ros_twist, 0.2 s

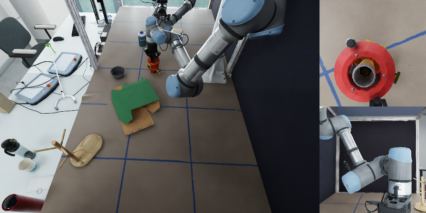R 416 -148 361, 0 100 3, 100 0 0, 50. L 476 64 163, -1 -1 -100, -92 39 0, 14. Camera 397 1103 1008, 1 -57 -82, -100 -3 1

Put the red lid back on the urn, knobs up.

right_twist: {linear: {x: 0.000, y: 0.000, z: 0.000}, angular: {x: 0.00, y: 0.00, z: 0.00}}
right_gripper: {position: 0.050}
left_twist: {linear: {x: 0.000, y: 0.000, z: 0.000}, angular: {x: 0.00, y: 0.00, z: 0.00}}
left_gripper: {position: 0.000}
